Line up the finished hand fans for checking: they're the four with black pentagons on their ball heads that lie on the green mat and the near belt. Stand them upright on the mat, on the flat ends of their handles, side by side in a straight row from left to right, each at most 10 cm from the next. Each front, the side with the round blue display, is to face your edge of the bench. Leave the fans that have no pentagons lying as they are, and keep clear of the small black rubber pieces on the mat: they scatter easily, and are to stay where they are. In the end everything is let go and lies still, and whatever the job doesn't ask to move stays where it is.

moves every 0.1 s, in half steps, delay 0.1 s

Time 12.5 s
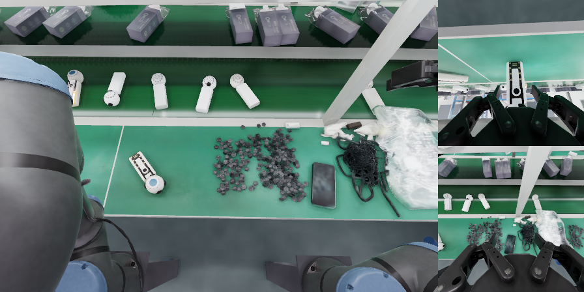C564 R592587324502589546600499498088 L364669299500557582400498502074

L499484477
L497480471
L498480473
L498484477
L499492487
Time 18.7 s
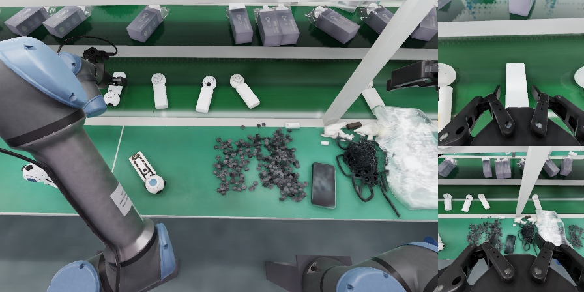C564 R592587324502589546600499498088 L385687416500585552600500498074

L498496501500500500460
L498496501500500500460
L500496500500500500460
L500494500501500502460
L500492500503500501460
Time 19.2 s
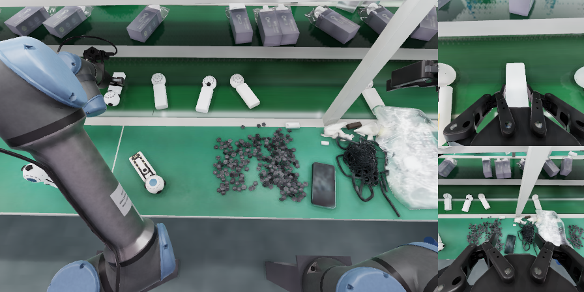C564 R592587324502589546600499498088 L385687416501586552600500498050

L500490500
L500482500
L500472500
L500466500
L500464500
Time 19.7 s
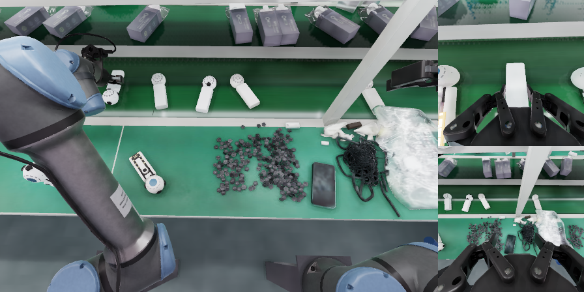C564 R592587324502589546600499498088 L385684416500585553600501498050

L500464500
L500464500
L500478500
L500490500
hold
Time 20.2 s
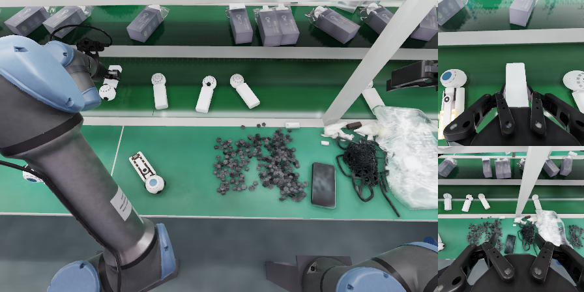C564 R592587324502589546600499498088 L385677416500585553600501498050

hold
L499498496497498499490
L495498481491496499490
L491500454480494499490
L487498428472492500490
L487498402466490500490
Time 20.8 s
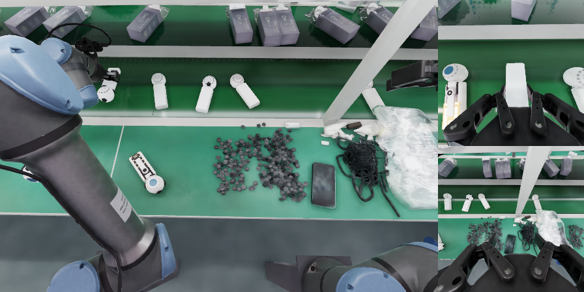C564 R592587324502589546600499498088 L384677411499589546600500501050

L488492382460490501490
L491488362453490501490
L495480345451490500490
L501474332449492501490
L506466328449494501490
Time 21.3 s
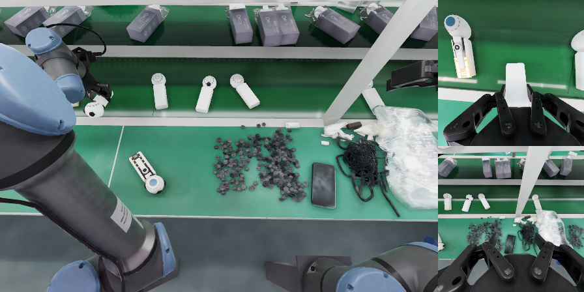C564 R592587324502589546600499498088 L383674382497599513600502508050

L509462331451496500490
L510458339455498500490
L512458354460498501490
L512460377466500500490
L510468406474500499490
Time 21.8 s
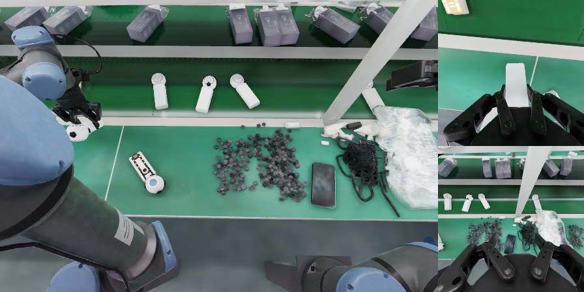C564 R592587324502589546600499498088 L385666346496597477599506509050

L507480441485500500490
L502492473492500501490
L502500493
hold
hold
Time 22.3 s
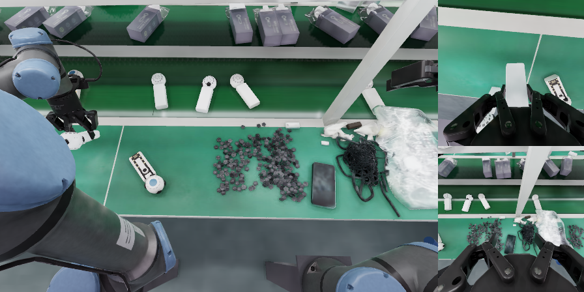C564 R592587324502589546600499498088 L386662336496595468599507508050

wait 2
L500508483493500498490
L501526437471500496490
L502540383443502492490
L502542345423506489490
L498524342420510486490
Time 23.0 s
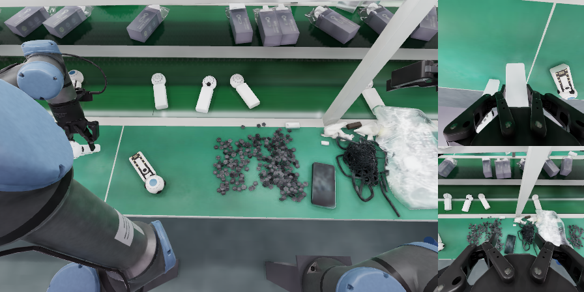C564 R592587324502589546600499498088 L386667322499585447600505506050

L496506364429512489490
L497498409451510491490
L498498458477506496490
L500500489495502498490
hold
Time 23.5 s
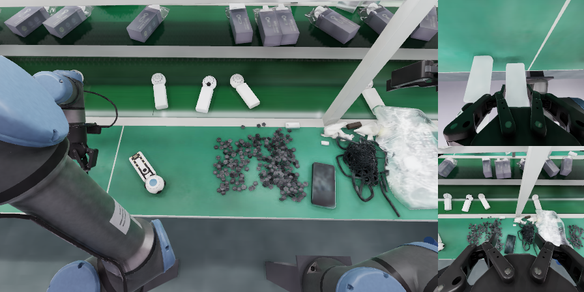C564 R592587324502589546600499498088 L386668300499557418600500498050

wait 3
L500512500
L500524500
L500524500
L500518500
L500512500
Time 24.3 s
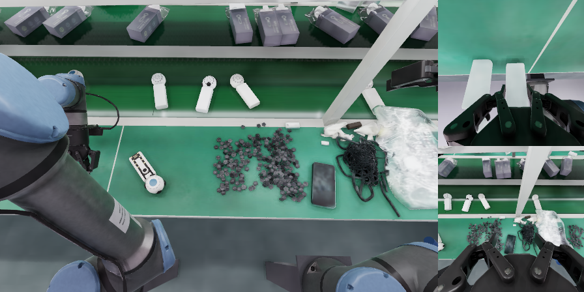C564 R592587324502589546600499498088 L386671300498558418600499498050

L499512498
L501508497
L500506500498498501524
L500504500498500501524
L500504500500500500524
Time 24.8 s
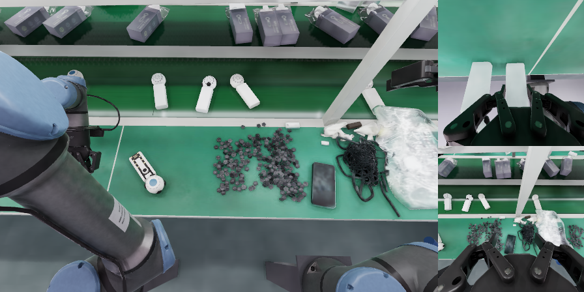C564 R592587324502589546600499498088 L386673300499557418600500498053

L500502500500500500519
L500500500500500500507
hold
L499494509
L501486519
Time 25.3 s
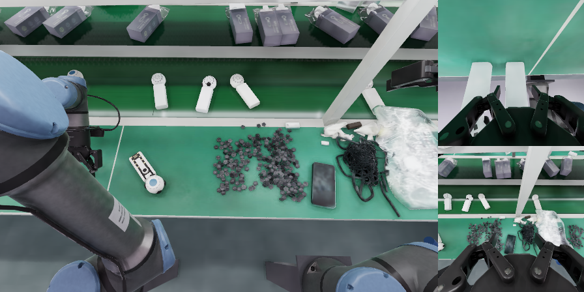C564 R592587324502589546600499498088 L386673300499557418600500498074

L500480528
L502480527
L500486522
L502486521
L501484523
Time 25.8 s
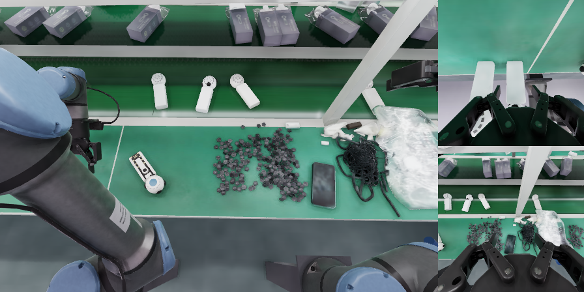C564 R592587324502589546600499498088 L386669305498557418600500498074

L502480527
L500482528
L502486521
L501492513
L501498504
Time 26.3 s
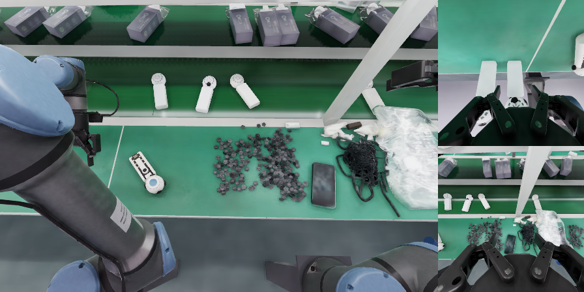C564 R592587324502589546600499498088 L386666311498557418600500498074

hold
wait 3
L509500518
L534504564503504503500
L576508627507508506500
L624512675508514510500
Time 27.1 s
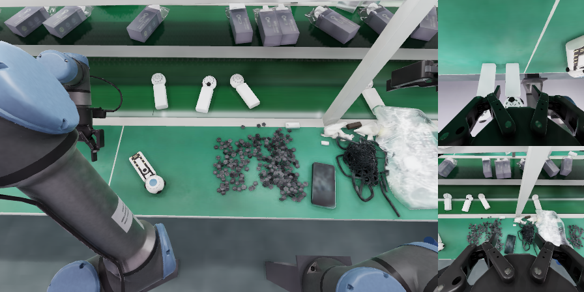C564 R592587324502589546600499498088 L389666318497558419600501497074

L671518691509516512500
L705522678509516512500
L716526645510514509500
L693524603509510505500
L635518559506508504500
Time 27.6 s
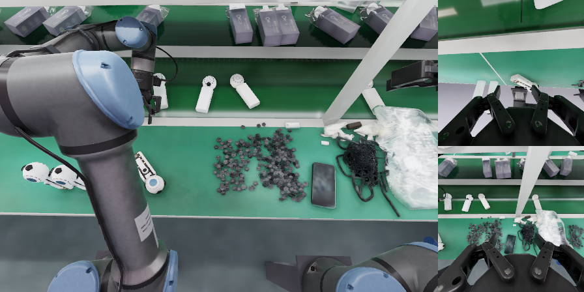C564 R592587324502589546600499498088 L430670356483563424599509486074

L563508523
L515502505
hold
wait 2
L509500512
L533504547507500497500
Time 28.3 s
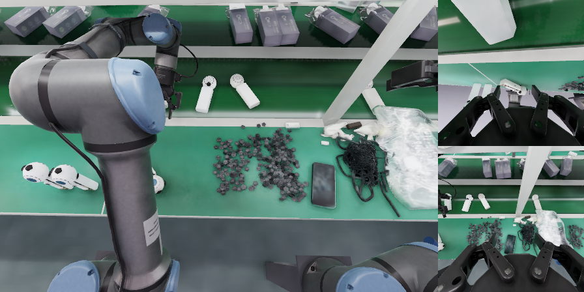C564 R592587324502589546600499498088 L442672361480564426598511483074

L572506592517502495500
L608508623527504492500
L637508636530508488500
L649506629531508486500
L647504612529508486500
